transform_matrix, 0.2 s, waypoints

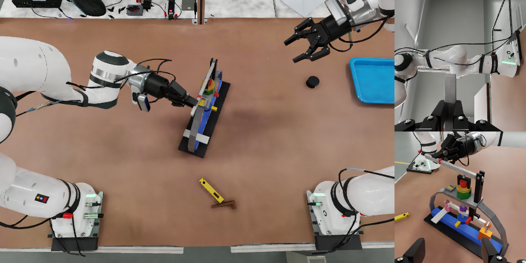R 447 -284 401, -21 80 -57, 97 26 1, 69. L 283 45 343, -47 -88 0, -4 2 -100, 14. Camera -88 36 1046, 36 0 -93, -1 -100 0
right matrix: -0.158 0.965 -0.207 0.447 0.546 0.260 0.796 -0.284 0.823 0.012 -0.569 0.401; gripper: 0.069
left matrix: -0.882 -0.040 -0.470 0.283 0.470 0.019 -0.883 0.045 0.044 -0.999 0.002 0.343; gripper: 0.014

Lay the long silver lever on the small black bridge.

right matrix: -0.157 0.966 -0.205 0.447 0.543 0.258 0.799 -0.284 0.825 0.014 -0.565 0.401; gripper: 0.070
left matrix: -0.887 0.019 -0.462 0.282 0.462 -0.001 -0.887 0.045 -0.018 -1.000 -0.008 0.333; gripper: 0.000
